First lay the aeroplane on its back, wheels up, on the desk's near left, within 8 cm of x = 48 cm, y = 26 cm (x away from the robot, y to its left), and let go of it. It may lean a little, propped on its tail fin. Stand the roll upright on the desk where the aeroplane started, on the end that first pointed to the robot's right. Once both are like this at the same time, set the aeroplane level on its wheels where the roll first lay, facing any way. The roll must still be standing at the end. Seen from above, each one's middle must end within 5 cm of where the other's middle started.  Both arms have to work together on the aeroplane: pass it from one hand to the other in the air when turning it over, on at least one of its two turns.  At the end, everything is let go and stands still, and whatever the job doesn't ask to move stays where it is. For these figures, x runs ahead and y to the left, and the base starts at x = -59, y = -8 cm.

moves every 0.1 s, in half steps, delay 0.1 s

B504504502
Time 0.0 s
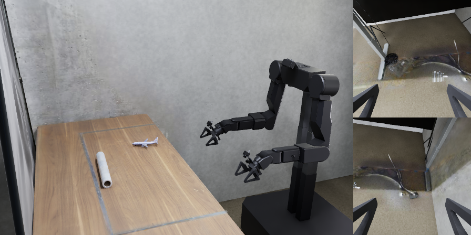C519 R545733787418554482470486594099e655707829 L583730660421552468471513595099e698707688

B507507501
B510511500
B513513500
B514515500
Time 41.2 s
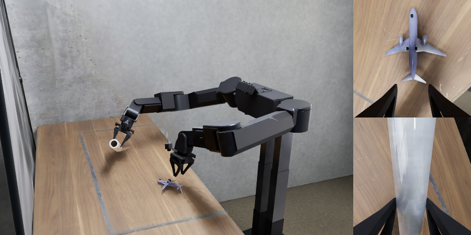C519 R426682663457577452410458513042e504638734 L502689597479598494567519571045e547611537

R524438544469508508490
R524446541478506509490
R523450550479508505490
R525438542469508507490
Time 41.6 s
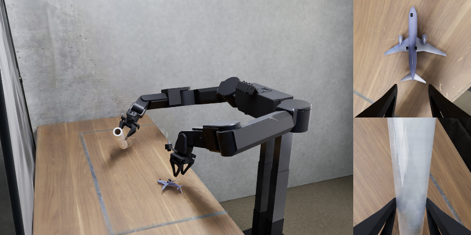C519 R430676673452567443412460527042e513634746 L502689596480598494567519571045e547610537

R526448541478506507490
R525452551480508508490
R529442544470508509490
R530458542482506504490 Le498488504
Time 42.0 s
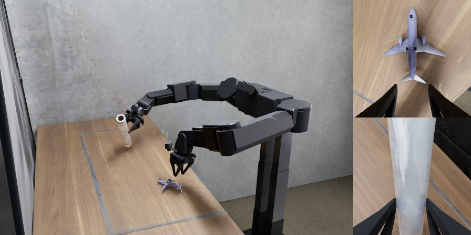C519 R435670681447554435415465540042e522626754 L502689597479598494568519571045e546610538

R525462547481508506490 Le498488504
R529458544467510508490
R532484539486506502490
R529490544486506502490
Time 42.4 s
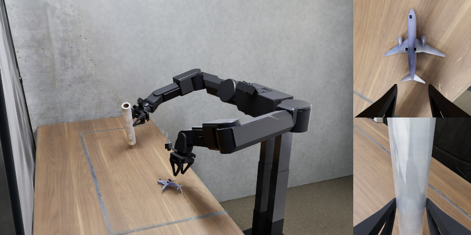C519 R440665692440541431420471552042e529612759 L502689597480598494568519571045e546609538

R533486537468508506490
R532502539487506500490
R528498541485508499490
R529482540468510506490
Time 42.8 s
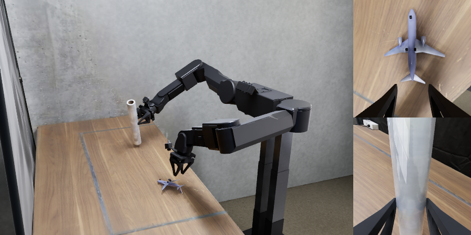C519 R445665701435528429424478561042e530601758 L502689597480598494568519571045e546609538

R527498539484506501490e497460487
R521498538487506500490e495470488
R516482535478508504490
R515482541479510505490
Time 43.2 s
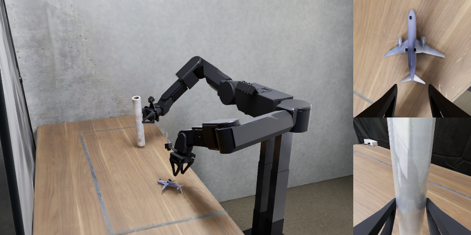C519 R451666708432516429427489567042e529597756 L502689597479598494568519571045e546609539

R509488527490506502490
R504490522492506503490
R502484526488506505490
R503486529491506504490
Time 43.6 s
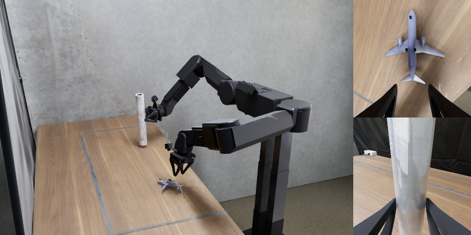C519 R454666712429507430429495571042e529596755 L502689597480598494568519571045e546609539

R500488527494506504490
R498484521494506504490
R495484518494506504490
R498484517495504502490
